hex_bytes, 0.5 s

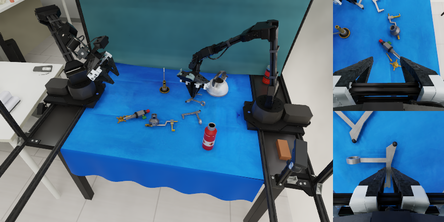R 136 759 892, -8 96 -29, -81 11 58, 9. L -232 560 783, 70 70 -13, -19 1 -98, 55. Camera 792, -1 70 71, 100 1 0

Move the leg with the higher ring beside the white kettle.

8017F48088117FD801FFF80080080080080080002A
